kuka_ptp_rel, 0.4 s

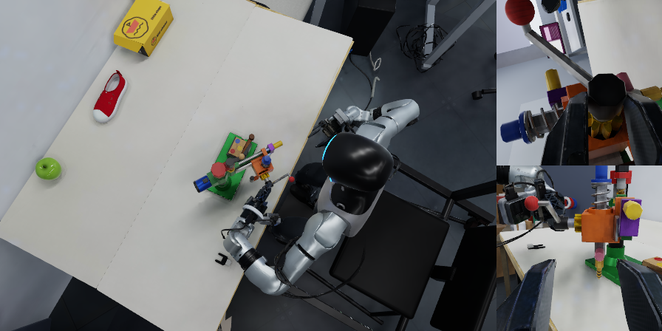R joints 26 -61 25 -12 56 -58 54, 125 -123 134, 42 88 21, 90 -43 -2, 35. L joints -33 75 -32 -4 69 -63 43, 189 81 126, -6 -97 -23, 17 22 -96, 20. Camera 156 274 1159, 11 -21 -97, -88 -47 0

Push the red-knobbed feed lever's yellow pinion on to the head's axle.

R: GRIP(36.8)
L: PTP_REL {A1 -3.15, A2 -2.08, A3 -1.29, A4 2.09, A5 -1.22, A6 -1.08, A7 -2.25}
L: GRIP(0.0)
